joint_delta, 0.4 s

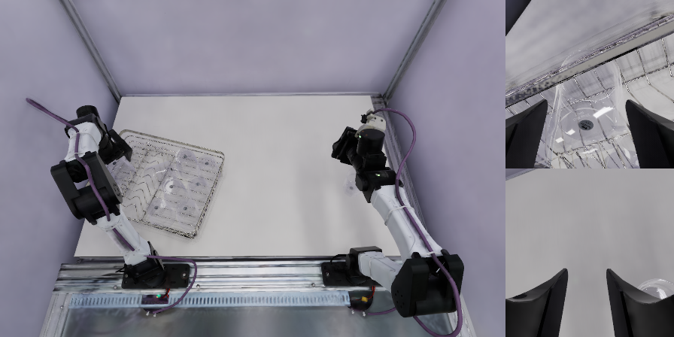R joints 4 61 44 -10 4 20, 347 -274 203, 89 1 -45, -13 -95 -28, 43. L joints 25 110 87 -52 -7 -20, 352 477 94, 19 23 -95, 72 -70 -2, 82. Camera -177 5 960, 51 0 -86, -1 -100 -1

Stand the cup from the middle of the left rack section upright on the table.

R500500500500500500501 L502500501508502503501
